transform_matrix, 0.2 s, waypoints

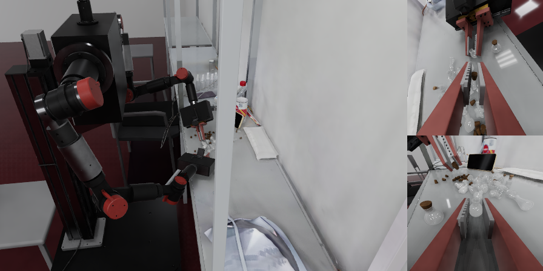R 391 -4 16, 45 85 -27, 88 -47 0, 16. L 385 64 63, 12 -71 -70, -85 28 -44, 7. Camera 218 -1068 844, 13 82 -56, 99 -15 0
right matrix: 0.127 0.882 0.453 0.391 0.239 -0.471 0.849 -0.004 0.963 0.000 -0.271 0.016; gripper: 0.016
left matrix: -0.507 -0.853 0.123 0.385 -0.647 0.283 -0.708 0.064 0.569 -0.438 -0.696 0.063; gripper: 0.007

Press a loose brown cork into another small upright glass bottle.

right matrix: 0.127 0.882 0.453 0.390 0.239 -0.470 0.849 -0.004 0.963 0.000 -0.271 0.016; gripper: 0.008
left matrix: -0.400 -0.906 0.135 0.386 -0.618 0.158 -0.770 0.053 0.677 -0.392 -0.623 0.064; gripper: 0.002
